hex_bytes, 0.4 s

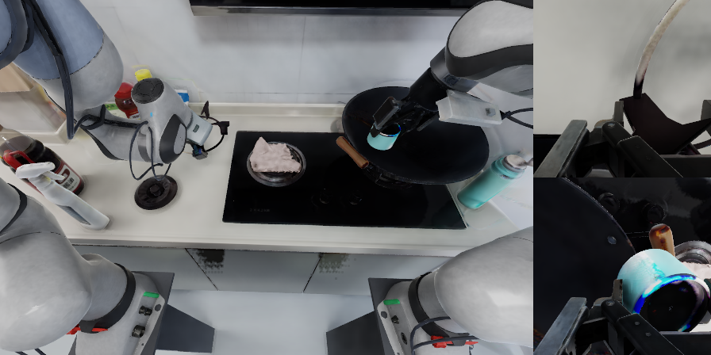R 284 421 438, -32 94 9, -93 -29 -21, 69. L -229 609 587, 6 91 41, -30 -38 87, 67. Camera 687, -1 81 59, 100 1 0

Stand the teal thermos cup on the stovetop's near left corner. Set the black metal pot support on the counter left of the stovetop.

755C239C97D684E70AAC886B7659947F78007FDB11
